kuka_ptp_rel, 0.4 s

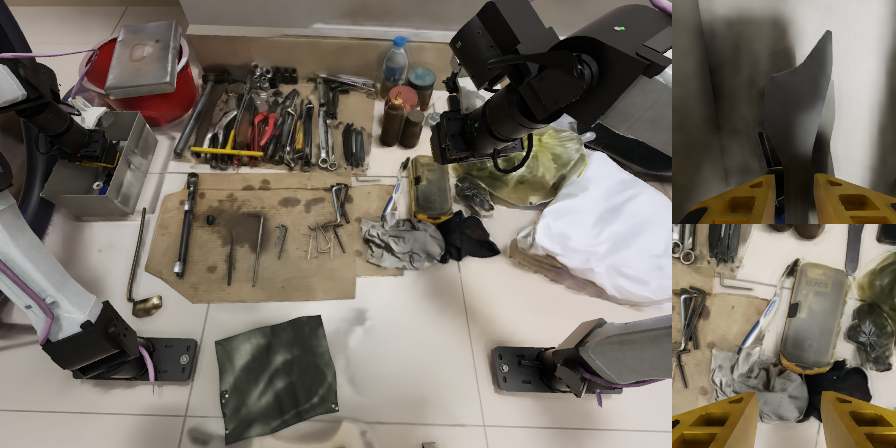R joints 37 89 87 -65 10 25, 299 -168 232, 42 9 -90, 19 -98 -2, 31. L joints 25 125 97 -54 1 25, 408 551 49, 13 5 -99, 2 -100 -4, 20. Camera -32 2 617, 46 2 -89, 3 -100 -1

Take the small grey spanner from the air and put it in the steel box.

R: PTP_REL {A1 0.03, A2 0.19, A3 0.49, A4 -0.66, A5 -0.04, A6 0.05}
L: PTP_REL {A1 0.04, A2 0.47, A3 0.86, A4 -0.78, A5 0.04, A6 0.31}
L: GRIP(0.0)
